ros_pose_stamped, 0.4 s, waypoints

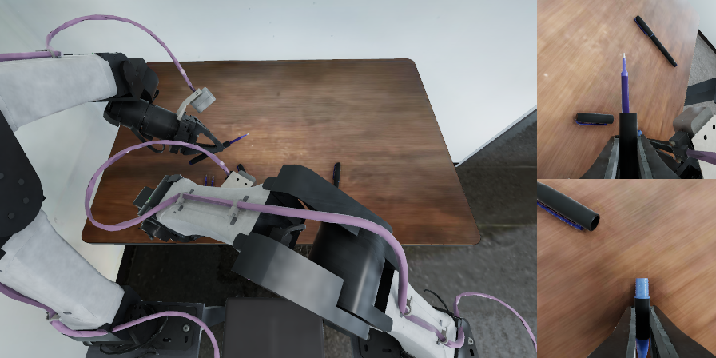R 239 86 15, 44 -34 -83, -53 -84 7, 9. L 341 133 127, -2 -80 -59, -74 -39 55, 12. Camera 53 1 555, 44 4 -90, 4 -100 -3
right_pose: {position: {x: 0.2387, y: 0.0861, z: 0.0146}, orientation: {x: 0.922, y: -0.256, z: 0.268, w: 0.112}}
right_gripper: {position: 0.0093}
left_pose: {position: {x: 0.3409, y: 0.1327, z: 0.1267}, orientation: {x: 0.814, y: -0.366, z: 0.176, w: 0.415}}
left_gripper: {position: 0.0116}

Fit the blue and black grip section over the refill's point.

right_pose: {position: {x: 0.2507, y: 0.0750, z: 0.0497}, orientation: {x: 0.928, y: -0.077, z: 0.345, w: 0.121}}
right_gripper: {position: 0.0000}
left_pose: {position: {x: 0.3358, y: 0.1285, z: 0.1215}, orientation: {x: 0.805, y: -0.382, z: 0.167, w: 0.421}}
left_gripper: {position: 0.0000}
